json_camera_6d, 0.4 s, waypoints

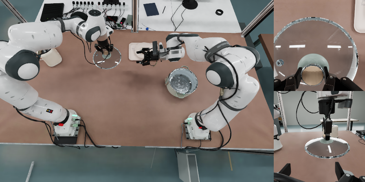R -4 -264 1007, -98 5 18, 2 -93 38, 88. L -251 -310 1045, -4 36 93, 100 1 4, 48. Camera 1092, 2 -37 -93
{"right": {"position": [-0.004, -0.264, 1.007], "rotation": [-0.184, -0.374, -0.909, 0.022, -0.926, 0.377], "gripper": 0.088}, "left": {"position": [-0.251, -0.310, 1.045], "rotation": [-0.004, -0.931, 0.364, 0.999, 0.011, 0.039], "gripper": 0.048}}

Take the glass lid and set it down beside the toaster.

{"right": {"position": [0.014, -0.262, 0.997], "rotation": [-0.193, -0.362, -0.912, 0.003, -0.930, 0.369], "gripper": 0.088}, "left": {"position": [-0.331, -0.316, 1.057], "rotation": [0.001, -0.927, 0.376, 1.000, 0.008, 0.016], "gripper": 0.009}}
